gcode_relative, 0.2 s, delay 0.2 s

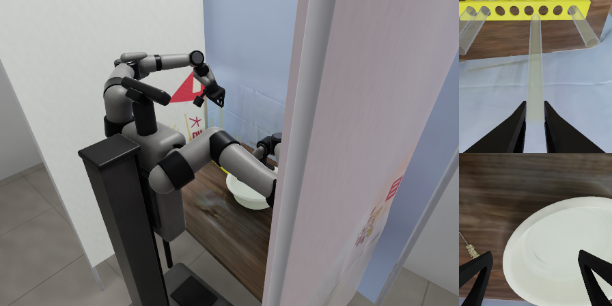R 307 -193 167, 0 -2 -100, 4 100 -2, 89. L 516 183 318, 40 -11 -91, 26 97 -1, 18. Camera -433 -666 909, 63 53 -56, 64 -77 0

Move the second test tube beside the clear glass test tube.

T2 G91 G1 X-3.0 Y-11.9 Z-1.1 A0.0 B0.0 C0.0 S13.2
